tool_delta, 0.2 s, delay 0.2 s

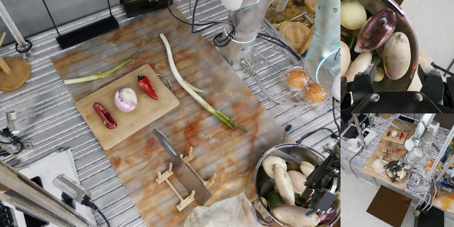R 406 839 139, -30 81 -51, -27 -58 -76, 71. Camera 990, 2 89 45, 100 -2 0

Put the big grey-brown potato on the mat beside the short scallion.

R500496518500499500501
